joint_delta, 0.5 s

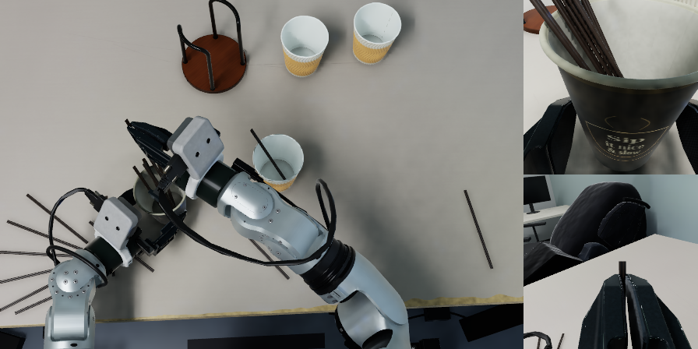R joints -59 -14 36 5 48 23 -1, 364 133 220, 55 83 3, 83 -55 -9, 3. L joints -11 21 3 2 -10 10 -43, 328 124 41, 74 -63 -26, -65 -76 1, 61. Camera 65 -18 939, 32 0 -95, 1 -100 0

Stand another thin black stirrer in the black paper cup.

R600506566516415384511497 L500500500500500500500497
